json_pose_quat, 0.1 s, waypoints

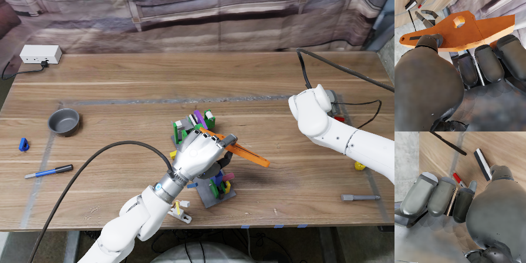R 606 -392 63, -29 -51 -81, -89 46 3, 31, tips -43 -141 236, -42 -185 236, -14 -141 137, 7 -140 130, 21 -146 122. L 449 -71 203, 58 -56 -59, 61 -18 77, 14, tips -55 158 216, -56 179 216, -25 149 131, -6 151 126, 10 156 118. Camera 37 28 877, 57 -1 -82, -3 -100 0
{"right": {"position": [0.606, -0.392, 0.063], "rotation": [0.271, 0.497, -0.810, 0.151], "gripper": 0.031, "thumb": [-0.043, -0.141, 0.236], "index": [-0.042, -0.185, 0.236], "middle": [-0.014, -0.141, 0.137], "ring": [0.007, -0.140, 0.130], "little": [0.021, -0.146, 0.122]}, "left": {"position": [0.449, -0.071, 0.203], "rotation": [0.438, 0.761, 0.465, 0.115], "gripper": 0.014, "thumb": [-0.055, 0.158, 0.216], "index": [-0.056, 0.179, 0.216], "middle": [-0.025, 0.149, 0.131], "ring": [-0.006, 0.151, 0.126], "little": [0.010, 0.156, 0.118]}}

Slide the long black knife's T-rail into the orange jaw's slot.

{"right": {"position": [0.607, -0.397, 0.058], "rotation": [0.271, 0.496, -0.812, 0.145], "gripper": 0.033}, "left": {"position": [0.449, -0.071, 0.204], "rotation": [0.438, 0.759, 0.469, 0.111], "gripper": 0.000, "index": [-0.056, 0.180, 0.216]}}
